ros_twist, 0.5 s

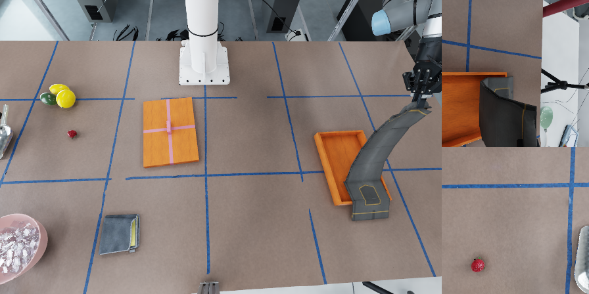R 438 -711 219, -5 12 -99, -2 -99 -12, 88. L 507 630 353, 69 2 -72, 72 2 69, 12. Camera 848 4 825, -42 6 -91, 5 100 4

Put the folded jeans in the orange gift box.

right_twist: {linear: {x: 0.000, y: 0.000, z: 0.000}, angular: {x: 0.00, y: 0.00, z: 0.00}}
right_gripper: {position: 0.088}
left_twist: {linear: {x: -0.154, y: -0.001, z: -0.092}, angular: {x: 0.01, y: 0.06, z: 0.00}}
left_gripper: {position: 0.000}
